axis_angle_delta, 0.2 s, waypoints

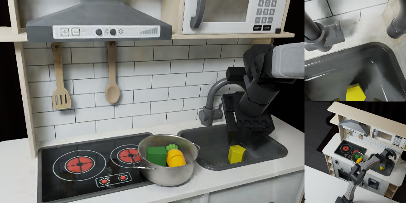R 422 -171 68, 52 -20 -83, -35 -94 1, 58. Camera -28 300 417, 83 -39 -39, -41 -91 5

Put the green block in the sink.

position: -2.2 1.0 4.2; rotation: -0.08 -0.30 0.95 12.9
